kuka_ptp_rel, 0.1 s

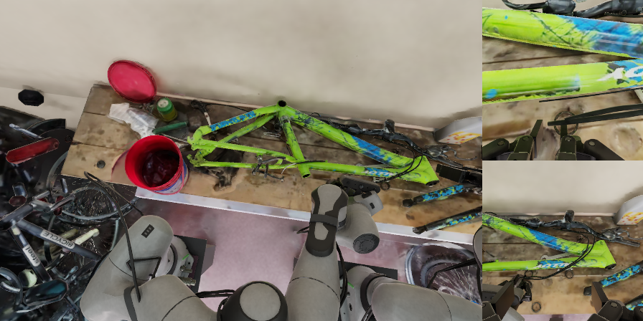R joints -4 -65 -7 -162 -3 125 -9, 343 -406 402, 47 -1 -88, 1 -100 1, 88. L joints 66 -62 -129 -108 -8 166 -73, 368 -259 41, 66 -8 -74, -13 -99 0, 24. Camera 103 100 1007, 29 4 -96, 15 -99 0

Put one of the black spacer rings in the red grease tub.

L: PTP_REL {A1 0.39, A2 -0.20, A3 -0.17, A4 0.30, A5 0.00, A6 0.10, A7 0.07}
L: GRIP(24.2)
